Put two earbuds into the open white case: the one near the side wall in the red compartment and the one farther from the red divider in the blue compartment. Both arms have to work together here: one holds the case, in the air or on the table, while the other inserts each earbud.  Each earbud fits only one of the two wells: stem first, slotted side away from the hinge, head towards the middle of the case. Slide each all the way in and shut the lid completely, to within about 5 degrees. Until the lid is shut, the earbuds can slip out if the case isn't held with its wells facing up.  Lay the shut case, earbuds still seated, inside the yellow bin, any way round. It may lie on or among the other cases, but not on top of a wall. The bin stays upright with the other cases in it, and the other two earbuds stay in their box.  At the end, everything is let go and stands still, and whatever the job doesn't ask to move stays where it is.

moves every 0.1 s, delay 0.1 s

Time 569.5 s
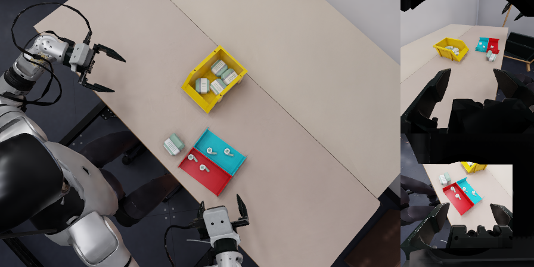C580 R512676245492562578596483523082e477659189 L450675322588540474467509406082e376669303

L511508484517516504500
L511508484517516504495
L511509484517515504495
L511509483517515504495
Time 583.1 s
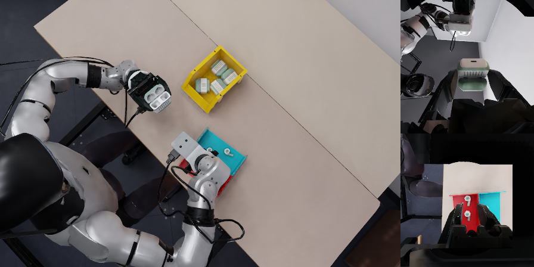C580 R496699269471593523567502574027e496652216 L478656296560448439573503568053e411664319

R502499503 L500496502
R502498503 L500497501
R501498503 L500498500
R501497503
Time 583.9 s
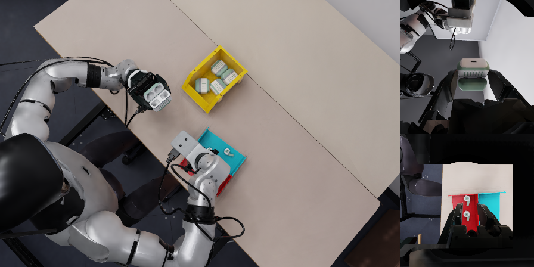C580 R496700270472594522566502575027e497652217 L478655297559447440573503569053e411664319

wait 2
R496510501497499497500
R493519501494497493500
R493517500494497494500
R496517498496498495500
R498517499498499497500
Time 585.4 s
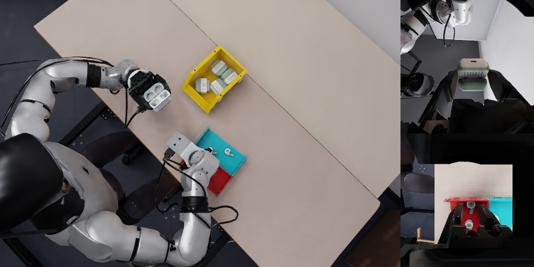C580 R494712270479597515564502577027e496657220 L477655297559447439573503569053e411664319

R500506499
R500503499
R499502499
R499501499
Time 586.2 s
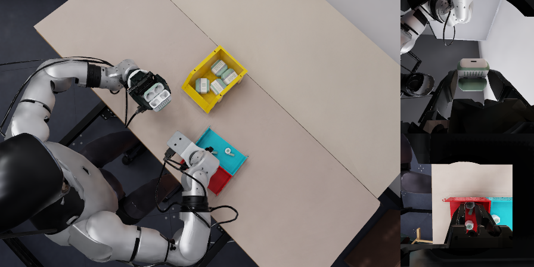C580 R494713270480597515564502577017e496657220 L477655297559447439573503569053e411664319

R498501499499499500494
R499501499500499500494
R499501499500500500504
hold
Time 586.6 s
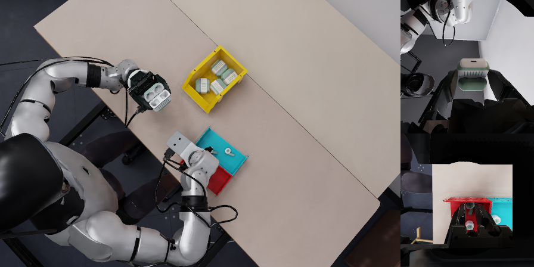C580 R494713270480597514564502577017e496657220 L478655297559447439573503569053e411664319

hold
hold
hold
R500485499
R500469499
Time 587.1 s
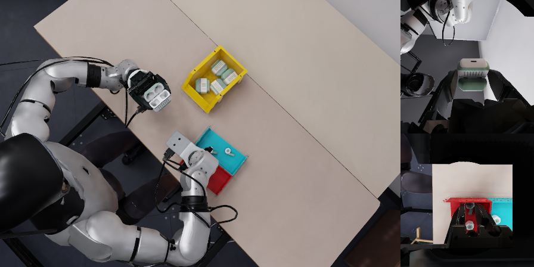C580 R494713269480597514564502577017e496657220 L478655297559447439573503569053e411664319

R498455506505500505500
R496452513510500509500
R494455518514501513500
R494458521517501515500
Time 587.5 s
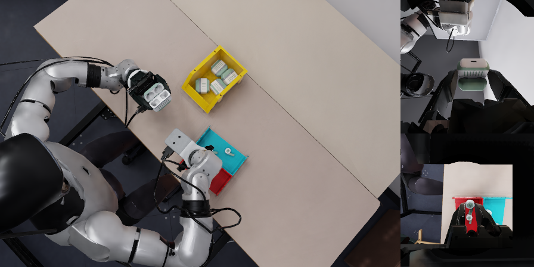C580 R493700271473594519564503577017e497653219 L477655297559447439573503569053e411664319

R495459522518502516500
R495459522518502517500e501493500
R495459522518502517500e501494502
R495459522519502517500
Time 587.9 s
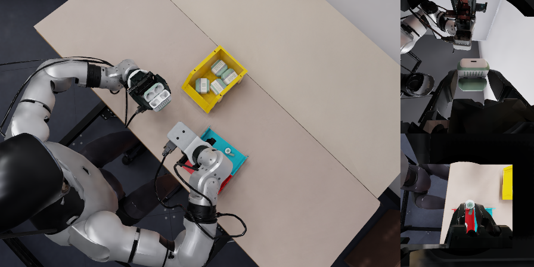C580 R489687278456582536565502576017e497651219 L477655297559447439573503569053e411664319

R495459521519502517500
R495458521519502517500
R495459521519502517500
R495458521519502517500
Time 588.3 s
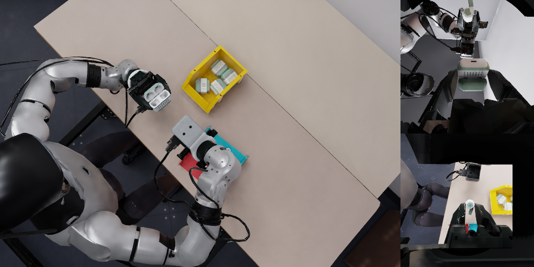C580 R486675286441562552566500575017e497652221 L477655297559447439573503569053e411664319

R496458520518503517500
R496458519518503517500
R496457519518503517500
R496456519519502517500
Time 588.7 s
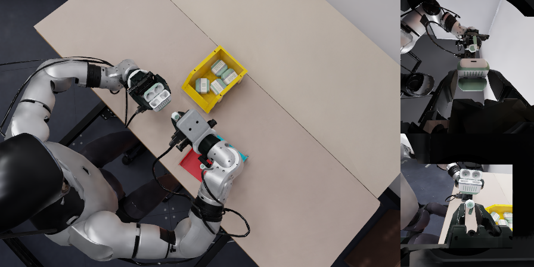C580 R483662294432537563568500573017e497655225 L477655297559447439573503569053e411664319

R495458520519502517500
R493460522519502516500
R493474518513502510500
R494487512507502505500
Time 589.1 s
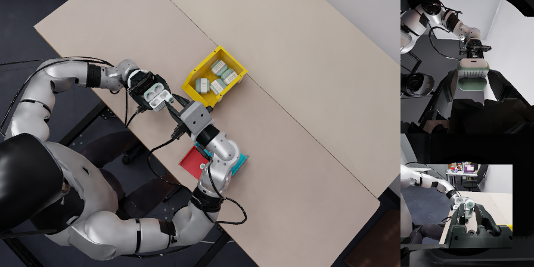C580 R479650302429510570570500571017e496658230 L477655297559447439573503569053e411664319

R495495508503501501500
R493496506
R493498506
R493498506
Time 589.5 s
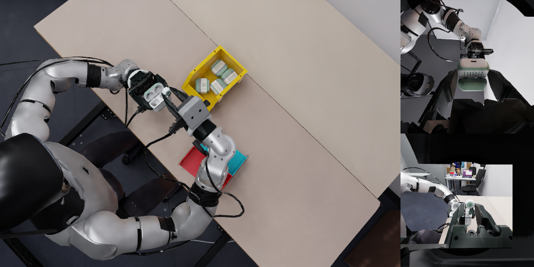C580 R478649305430506571571501570017e495660232 L477655297559447439573503569053e411664319

R493499506503500499500
R495498504
R497497502
R498496501
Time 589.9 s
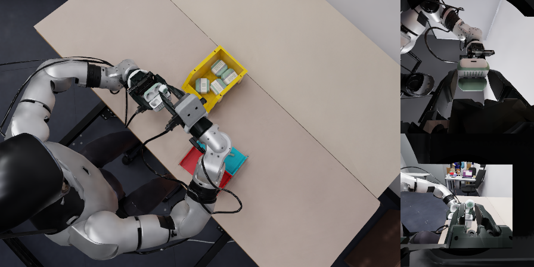C580 R476650307430505571571500570017e495661233 L477655297559447439573503569053e411664319

R498496501
R498496501
R498496501
R498496500
R499497500
R499497500
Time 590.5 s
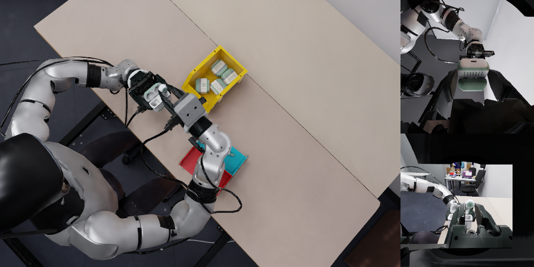C580 R476650307430505571571499570017e495661233 L477655297559447439573503569053e411664319

R500498500
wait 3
R499502500499499500500
R498505501
R498505501
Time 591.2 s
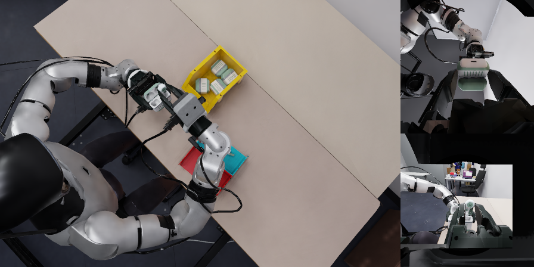C580 R475650307430505571571498570017e495661233 L477655297559447439573503569053e411664319

R498507501498500499500
R498510500498500498500
R498509500
R500509500
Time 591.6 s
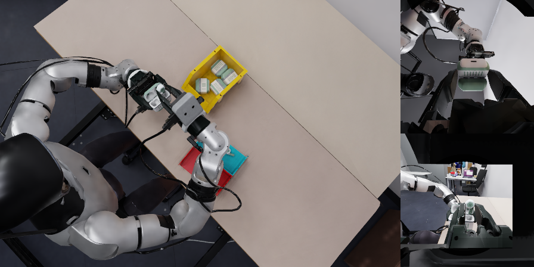C580 R475651307429506570570499571017e495661233 L477655297559447439573503569053e411664319

R500509500
R500508499
R501509499
R501510499
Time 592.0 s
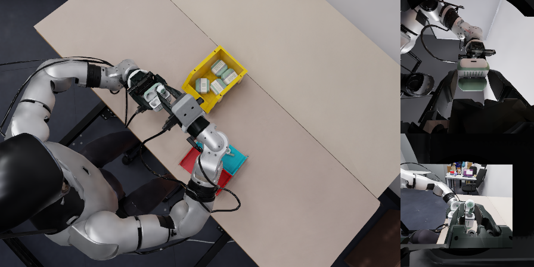C580 R475653307429507571571498571017e494662233 L477655297559447439573503569053e411664319

R501508499
R501506499
R501504499
R501504500
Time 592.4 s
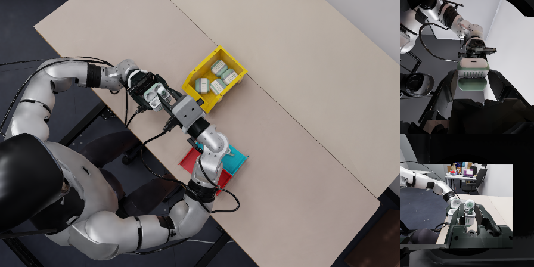C580 R475654307429507570570498571017e494663232 L477655297559447439573503569053e411664319

R501503500
R501503500
R500503500
R500502500
hold
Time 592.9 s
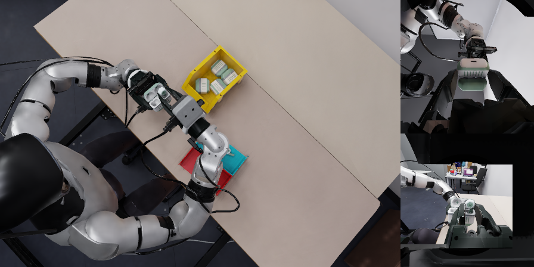C580 R475655307429507570571498571017e494663232 L477655297559447439573503569053e411664319

hold
hold
R500500500499500500514
R500500500499500500509
hold
